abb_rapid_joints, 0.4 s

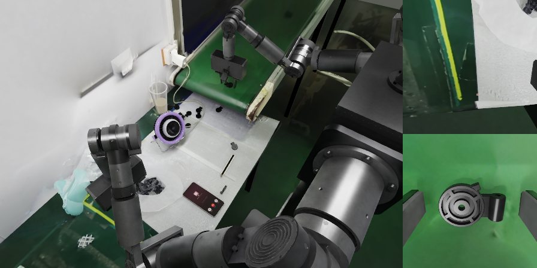R joints 158 -87 -112 -59 15 124 -83, 560 -263 203, 3 -15 -99, 99 14 1, 58. L joints -123 -75 114 -114 -37 134 -40, 458 417 237, 2 -2 -100, -3 -100 1, 80. Camera 63 534 969, 41 -49 -77, -77 -63 -1
T_ROB_R: MoveAbsJ [157.8,-87.4,-112.4,-58.9,15.3,123.6,-82.6], vmax, fine, tool0;
T_ROB_R: g_MoveTo 58.2;
T_ROB_L: MoveAbsJ [-123.3,-75.1,114.4,-114.3,-36.8,133.6,-39.8], vmax, fine, tool0;
T_ROB_L: g_MoveTo 80.0;

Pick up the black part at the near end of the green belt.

T_ROB_R: MoveAbsJ [156.4,-88.1,-109.6,-58.8,11.5,123.4,-84.6], vmax, fine, tool0;
T_ROB_R: g_MoveTo 14.8;
T_ROB_L: MoveAbsJ [-123.0,-74.8,114.1,-114.6,-36.9,133.6,-39.6], vmax, fine, tool0;
